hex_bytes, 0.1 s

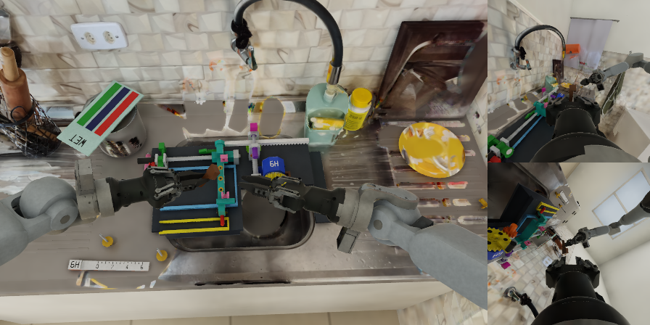R 4 680 328, -97 -2 26, -18 -65 -74, 31. L -85 711 354, 93 21 30, 34 -21 -92, 13. Camera 952, 0 88 48, 100 0 0

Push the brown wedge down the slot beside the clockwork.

7D57AE82090685A91AB207EB7A883688F75086AFFF
